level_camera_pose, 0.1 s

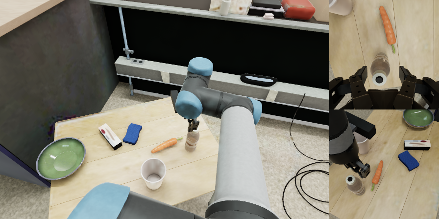R 118 616 466, 0 100 0, -17 0 99, 58. Camera 825, 2 75 66, 100 -3 0
R530654366500600500483500599058

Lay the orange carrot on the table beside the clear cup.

R515682370500600500462500593058
